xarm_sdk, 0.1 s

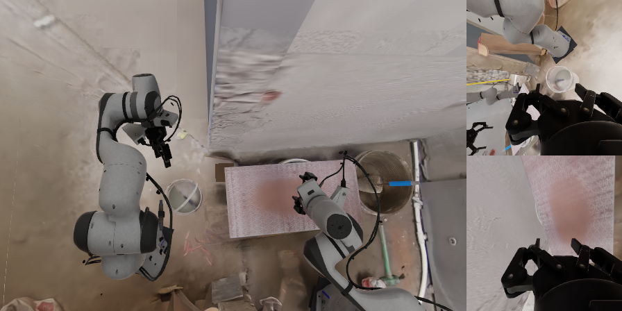R 401 -24 509, 35 11 -93, -93 -7 -36, 81. L 332 495 426, -66 -39 -64, 33 61 -72, 89. Camera 213 334 1624, 19 -7 -98, 31 -94 13
right.set_servo_cartesian([400.6, -23.9, 508.6, -158.8, 4.3, -84.2])
right.set_gripper_position(779)
left.set_servo_cartesian([332.0, 494.6, 426.4, -131.6, -16.0, 134.1])
left.set_gripper_position(850)

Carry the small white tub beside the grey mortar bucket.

right.set_servo_cartesian([369.6, 56.3, 493.9, -155.0, 3.0, -69.9])
right.set_gripper_position(778)
left.set_servo_cartesian([331.8, 503.5, 427.0, -131.2, -16.6, 132.1])
